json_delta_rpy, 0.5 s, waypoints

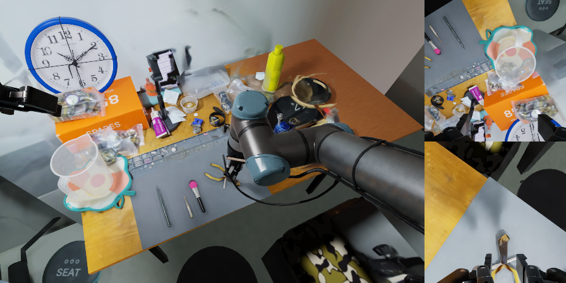R 437 -51 75, 2 4 -100, -87 49 0, 35. L 379 356 413, 47 -1 -88, 3 100 0, 88. Camera 73 5 752, 58 3 -82, 3 -100 -1

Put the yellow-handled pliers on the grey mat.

{"right": {"position": {"x": 0.2, "y": 2.6, "z": -62.6}, "rotation": {"roll": 0.0, "pitch": 0.2, "yaw": 0.0}}}
